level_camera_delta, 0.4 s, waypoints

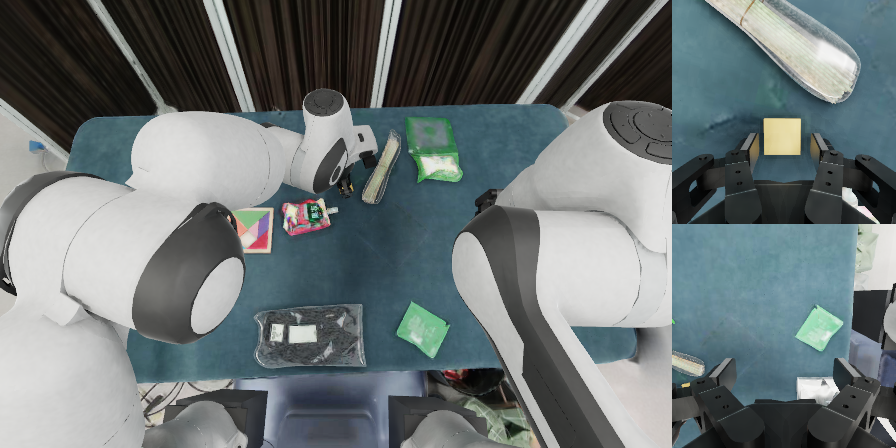R 232 550 160, -1 100 0, 0 0 -100, 85. L 24 826 427, 13 99 3, 25 0 -97, 47. Camera 851, 1 93 36, 100 -1 0

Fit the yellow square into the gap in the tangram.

L502503503500500500499
